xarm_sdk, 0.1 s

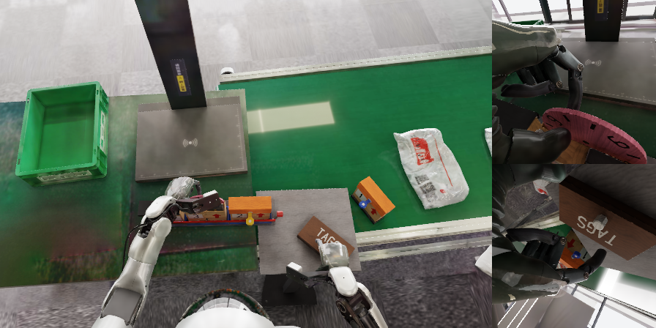R 287 -281 96, 3 -8 -100, 99 12 2, 89, tips 23 95 128, 21 198 117, 2 108 56, -15 114 66, -36 110 60. L 500 117 175, 5 -41 -91, -98 15 -12, 4, tips 21 -119 118, 23 -132 117, 2 -109 60, -15 -115 69, -37 -114 64. Camera 73 -34 1300, 43 -1 -90, -3 -100 -1
right.set_servo_cartesian([287.3, -281.4, 95.6, 178.8, 4.8, 97.0])
right.set_gripper_position(831)
right.move_thumb(23.1, 94.7, 127.5)
right.move_index(21.2, 197.7, 116.8)
right.move_middle(1.8, 107.6, 56.2)
right.move_ring(-14.9, 114.3, 65.7)
right.move_little(-36.0, 109.9, 60.4)
left.set_servo_cartesian([499.7, 117.0, 174.7, -172.6, -23.2, -101.4])
left.set_gripper_position(33)
left.move_thumb(20.9, -118.5, 117.9)
left.move_index(22.6, -131.6, 117.0)
left.move_middle(1.7, -109.1, 60.2)
left.move_ring(-14.8, -114.9, 68.7)
left.move_little(-36.9, -114.3, 64.4)

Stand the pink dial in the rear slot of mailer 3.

right.set_servo_cartesian([287.2, -281.4, 95.5, 178.7, 4.8, 97.0])
right.set_gripper_position(847)
right.move_thumb(23.0, 95.3, 127.3)
right.move_index(21.2, 197.2, 117.0)
left.set_servo_cartesian([499.7, 118.8, 164.6, -172.9, -22.9, -101.2])
left.set_gripper_position(0)
left.move_thumb(20.9, -118.3, 118.0)
left.move_index(22.6, -131.5, 116.9)
left.move_middle(1.7, -109.1, 60.1)
